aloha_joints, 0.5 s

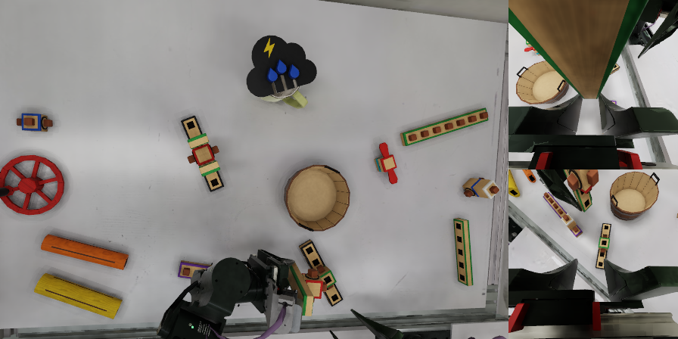R joints 77 41 24 -19 27 25, 117 -85 117, 60 60 -53, 66 -75 -10, 56. L joints -29 86 32 22 62 30, 222 31 103, -6 -96 -26, -100 6 -1, 31. Camera 449 208 702, -5 -17 -98, 4 -99 16
[-0.500, 1.494, 0.565, 0.384, 1.088, 0.517, 0.36, 1.344, 0.710, 0.419, -0.335, 0.474, 0.428, 0.64]

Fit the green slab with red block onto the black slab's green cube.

[-0.500, 1.494, 0.565, 0.384, 1.088, 0.517, 0.23, 1.405, 0.854, 0.234, 0.001, 0.760, 0.453, 0.64]
